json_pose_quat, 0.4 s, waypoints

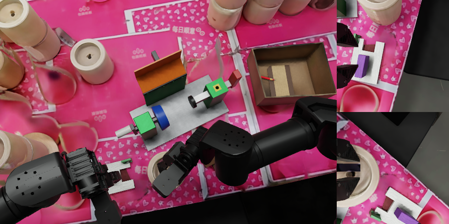R 235 23 134, -19 29 -94, 83 56 1, 31. L 258 202 185, -1 -1 -100, -18 98 -1, 33. Camera 213 28 1021, 24 -6 -97, -25 -97 0
{"right": {"position": [0.235, 0.023, 0.134], "rotation": [0.152, -0.461, -0.870, -0.085], "gripper": 0.031}, "left": {"position": [0.258, 0.202, 0.185], "rotation": [0.003, 0.089, -0.996, 0.004], "gripper": 0.033}}

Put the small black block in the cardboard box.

{"right": {"position": [0.235, 0.022, 0.123], "rotation": [0.152, -0.462, -0.869, -0.084], "gripper": 0.029}, "left": {"position": [0.257, 0.202, 0.185], "gripper": 0.034}}
